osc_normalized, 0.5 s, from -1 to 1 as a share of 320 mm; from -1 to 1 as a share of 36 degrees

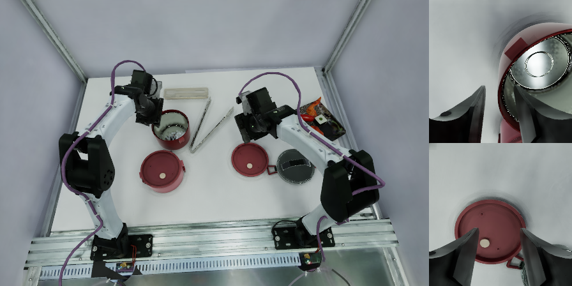R 349 -154 112, 46 20 -86, 40 -92 0, 54. L 435 210 92, 39 -7 -92, -19 -98 0, 38. Camera -86 -7 876, 47 -2 -88, -5 -100 -1

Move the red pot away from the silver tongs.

[0.000, 0.000, 0.000, 0.000, 0.000, 0.000, -0.21, 0.002, 0.000, -0.001, -0.001, -0.003, 0.007, 1.00]
